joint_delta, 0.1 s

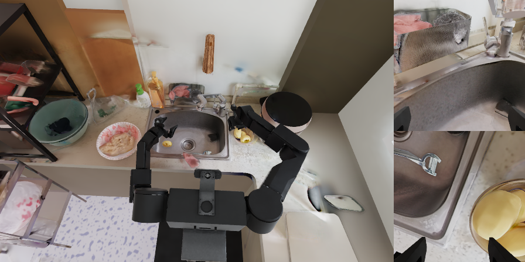R joints -76 34 80 -82 -87 -26 83, 522 -170 138, 0 16 -99, 33 -93 -15, 55. L joints 22 -19 3 81 29 -40 -27, 558 210 121, 80 -59 -15, -59 -80 -1, 87. Camera -183 35 1170, 55 1 -84, 4 -100 1

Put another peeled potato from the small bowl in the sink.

R456534523510424417487501 L502500500499502500499502
